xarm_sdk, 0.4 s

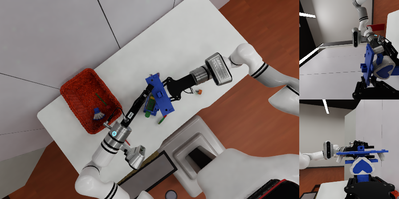R 411 15 300, 21 98 -1, 98 -20 6, 30. L 442 34 371, 30 -95 5, 5 -4 -100, 22. Camera 381 80 825, 8 -6 -100, -61 -79 0
right.set_servo_cartesian([410.9, 15.3, 300.4, 95.3, -86.3, 162.8])
right.set_gripper_position(411)
left.set_servo_cartesian([441.6, 34.1, 370.9, -87.1, 2.3, -162.5])
left.set_gripper_position(295)

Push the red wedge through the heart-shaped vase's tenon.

right.set_servo_cartesian([410.9, 15.3, 300.4, 96.8, -86.3, 161.3])
right.set_gripper_position(0)
left.set_servo_cartesian([434.6, 55.9, 369.9, -86.9, 2.3, -162.7])
left.set_gripper_position(304)
